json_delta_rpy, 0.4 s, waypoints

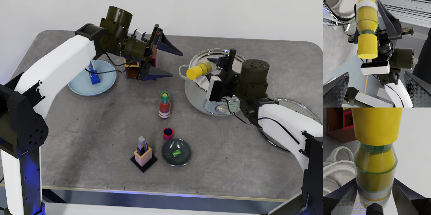R 460 -160 211, 80 53 -27, 38 -11 92, 42. L 389 -47 281, -10 -94 -31, 18 -33 93, 67. Camera -78 -30 726, 58 2 -81, 5 -100 1

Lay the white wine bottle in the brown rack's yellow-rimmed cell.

{"right": {"position": {"x": -10.5, "y": 17.4, "z": 18.5}, "rotation": {"roll": 5.6, "pitch": -4.4, "yaw": -0.6}, "grip": 0.00}, "left": {"position": {"x": 18.0, "y": -0.4, "z": -8.8}, "rotation": {"roll": -2.6, "pitch": 4.0, "yaw": 0.5}}}
